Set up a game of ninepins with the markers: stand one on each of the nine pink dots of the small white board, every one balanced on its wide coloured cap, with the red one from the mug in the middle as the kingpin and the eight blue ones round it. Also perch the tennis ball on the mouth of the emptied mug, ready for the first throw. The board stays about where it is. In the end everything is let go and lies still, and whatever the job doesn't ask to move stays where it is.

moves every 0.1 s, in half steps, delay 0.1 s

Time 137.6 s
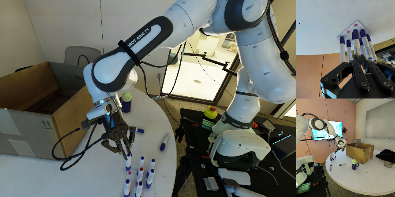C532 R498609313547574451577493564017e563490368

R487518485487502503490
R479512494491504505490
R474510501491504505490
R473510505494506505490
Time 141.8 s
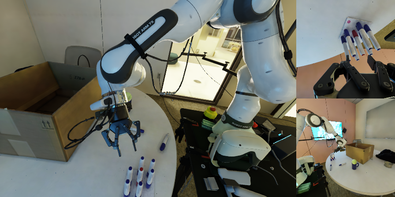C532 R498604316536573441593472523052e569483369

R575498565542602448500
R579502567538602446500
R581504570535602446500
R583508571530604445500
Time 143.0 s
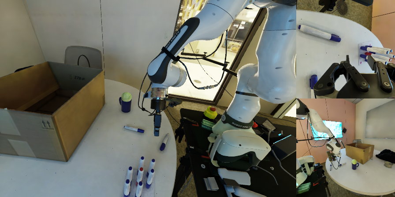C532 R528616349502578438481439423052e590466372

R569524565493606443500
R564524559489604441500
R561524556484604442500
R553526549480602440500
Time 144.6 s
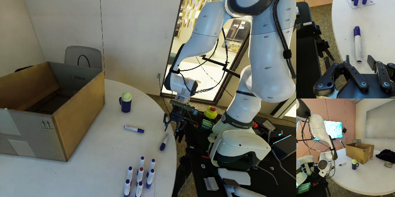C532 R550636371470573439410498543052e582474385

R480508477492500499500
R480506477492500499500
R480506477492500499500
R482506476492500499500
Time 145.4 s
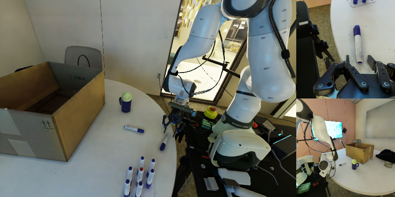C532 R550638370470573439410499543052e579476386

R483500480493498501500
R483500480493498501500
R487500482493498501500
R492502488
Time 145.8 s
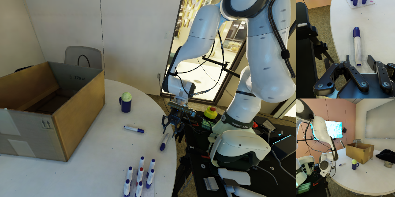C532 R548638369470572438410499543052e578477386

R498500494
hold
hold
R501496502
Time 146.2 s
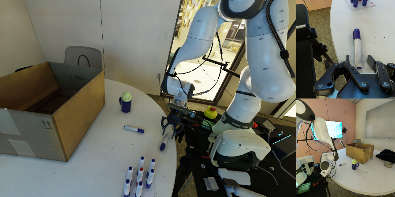C532 R547639367470571436409499542052e577478386

R500496503
R500496503
R501496502
R501496502
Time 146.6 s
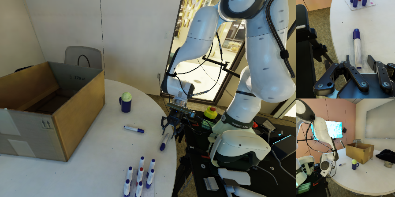C532 R547639367470571436410500543052e577478386

R501496502
hold
hold
hold
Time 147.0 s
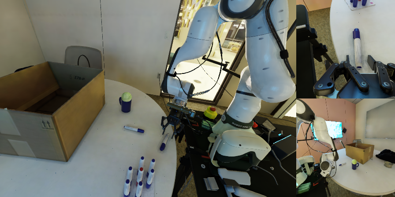C532 R548639367470571436410500543052e577478386

hold
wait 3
R500498500500502500460
R500498500500500500460
R502498499500500500460
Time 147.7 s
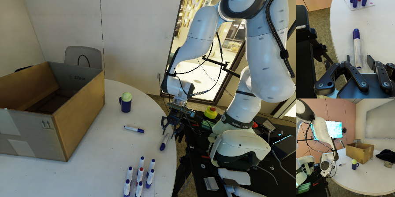C532 R547639367470571436410500543044e577478386

R502498499500500500461
R502500499500500500472
R503500500500500500482
R503500500500500500483
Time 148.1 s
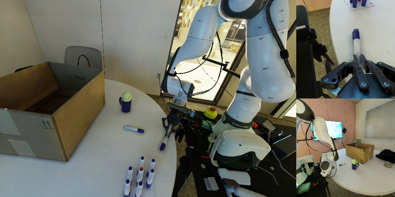C532 R547639367470571436410500543017e578477386

R503500500500500500483
R503500500500500500483
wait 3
R502492499
R500486500
R496474495507488508490
R490462495513474515490
R481460487522446531490
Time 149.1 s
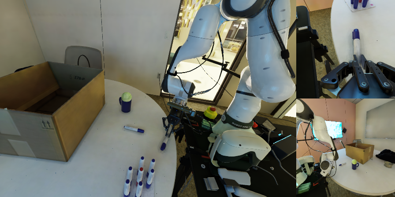C532 R547637367470570435409499541017e579476385

R474462483531424545490
R467468473536406554490
R460472469538398560490
R449474462534392563490
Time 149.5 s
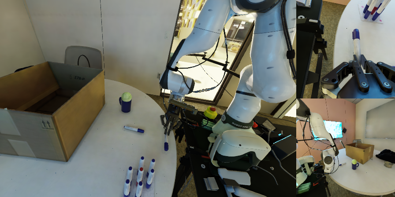C532 R544630364478572434403476506017e584471381

R440476462531390563490
R433476460526388564490
R428478459522388565490
R424478455516388565490
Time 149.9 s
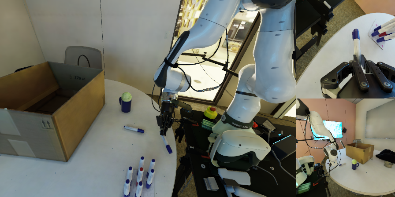C532 R536625357492575435427451453017e587469376

R420478450511388565490
R416478446505386564490
R414476440498386562490
R414478437493384562490
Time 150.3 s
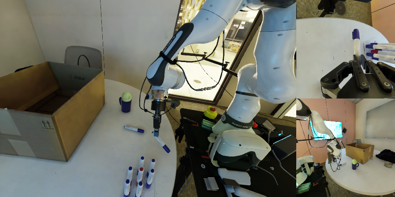C532 R527620351502578438474440424017e587468373

R413484435487384561490
R413492435482384558490
R414498434477384556490
R415502436472384556490
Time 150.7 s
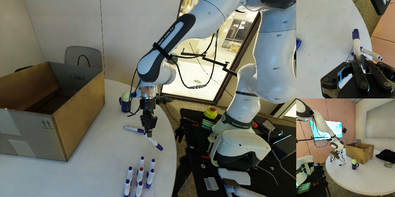C532 R517613343514579440537440429017e585470371

R415504436469386556490
R420506437463386555490
R424506439458386555490
R429508442452388555490
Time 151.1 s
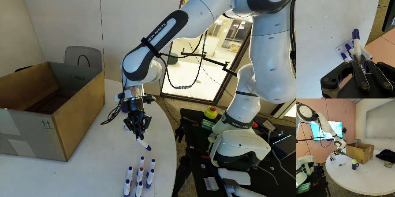C532 R506609334528577443585453478017e577476371

R435512446448388553490
R443516452447398549490
R451518455446404544490
R462526456453424535490
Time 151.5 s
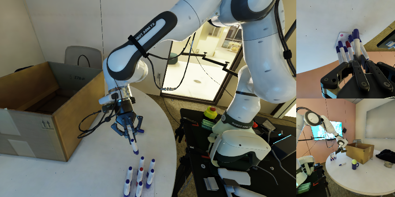C532 R500606328539574445591477535017e569483373

R474532454460442527490
R485536458472462516490
R494534463479476510490
R495528470485486505490
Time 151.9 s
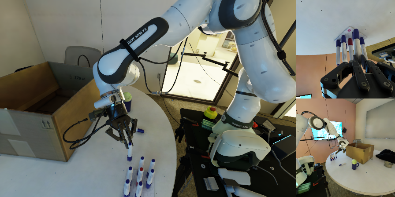C532 R497608324545571446580494559017e564489374

R493520477488490505490
R491516481490492504490
R490516482490492504490
R491516484490494504490
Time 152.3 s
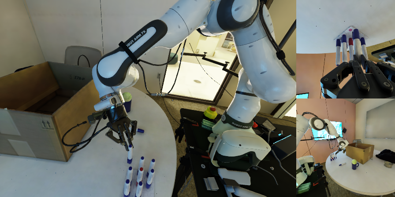C532 R498609323546571446579496561017e563491374

R493516482491494502490
R496518480491494502490
R500518479493496501490
R506516479
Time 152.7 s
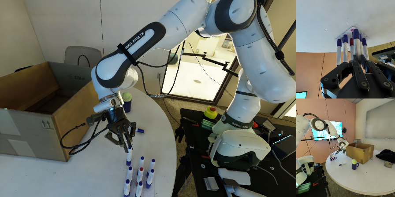C532 R497611321546570445577499564017e562492375

R507514478
R507514478
R507516478
R509518479
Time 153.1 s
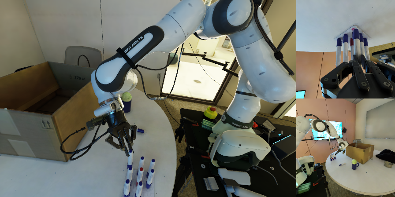C532 R499613319548568445576499565017e561494374

R507520481
R506518482
R504516483501504504490
R502512487501504504490
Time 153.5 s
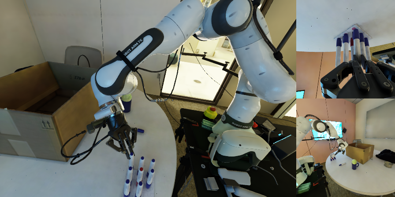C532 R500615317549568445576499565017e560495374

R502510490501504504490
R501508492501504504490
R499508493501504504490
R499508493501504504490
R501506492
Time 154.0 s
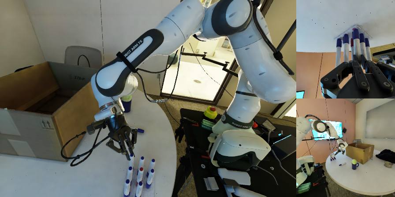C532 R500615317548568445576499565017e560495374

R503502495
hold
R500496503
R501496504
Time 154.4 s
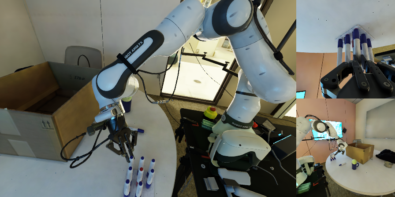C532 R500616315547568444577500564017e560495373

R501496504
R501496504
R501498504
hold
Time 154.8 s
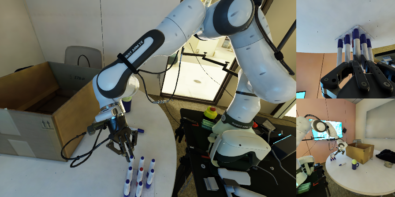C532 R500616316547569444577500564017e560494373

hold
hold
hold
R502500499500500500525
R502500499500500500525
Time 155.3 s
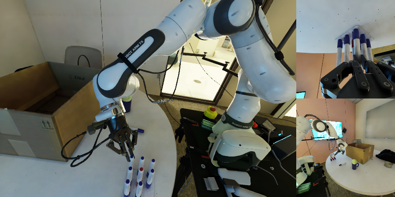C532 R500616316546569444577500564017e560494373

R500500500500500500525
R500498500500500500516
R497492503500500500507
R494484505
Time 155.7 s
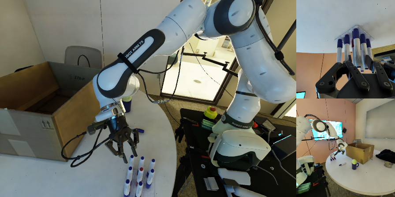C532 R500616316547569444577500564042e561494373

R486464515
R481444524
R478444551509494513500
R474450578518486527500
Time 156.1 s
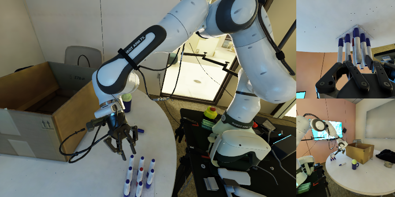C532 R499613317545570445577501564042e562492373

R478484622531474545510
R484518656541468557510
R493546675545464559508
R501562682547462555500
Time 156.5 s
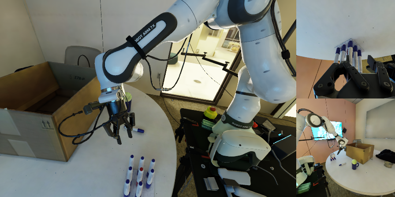C532 R492609331534583457571508570052e567485373

R504572679547460549500
R502576670549460548500e521484524
R500578656542464540500e502502533
R498580639536468532500
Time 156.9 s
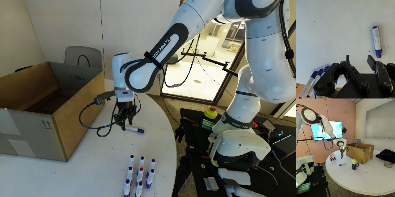C532 R490619360513598484554507584052e573479374

R498578599521480519500
R494580561511488509500
R490574522503492503500e461550544
R485568505e461550544
